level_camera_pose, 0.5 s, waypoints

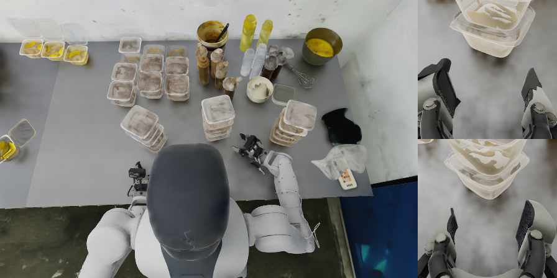R 143 1057 356, -81 20 56, 57 0 82, 76. L -292 1060 240, 0 21 98, 100 1 -1, 76. Camera 1114, 0 94 33, 100 0 0
R536764339419520556557500582076 L427765310500521598600501499076

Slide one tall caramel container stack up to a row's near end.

R536765339419521555556500583075 L428765310501521598600500499075
